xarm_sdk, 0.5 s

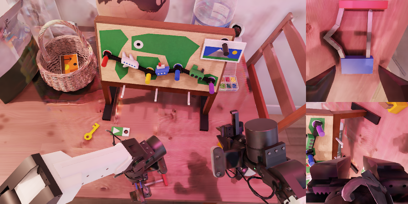R 290 -201 215, 68 26 -68, -67 -15 -73, 23. L 210 29 18, -1 -2 -100, -96 -27 2, 67. Camera 0 4 849, 52 -3 -85, -1 -100 3
right.set_servo_cartesian([290.4, -200.6, 214.7, -133.2, 4.1, -73.0])
right.set_gripper_position(224)
left.set_servo_cartesian([210.0, 28.7, 18.0, 179.0, -1.1, -74.1])
left.set_gripper_position(651)

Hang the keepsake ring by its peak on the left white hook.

right.set_servo_cartesian([290.3, -200.7, 214.7, -133.2, 4.1, -72.9])
right.set_gripper_position(239)
left.set_servo_cartesian([209.5, 28.5, 12.8, 179.0, -1.1, -74.1])
left.set_gripper_position(622)
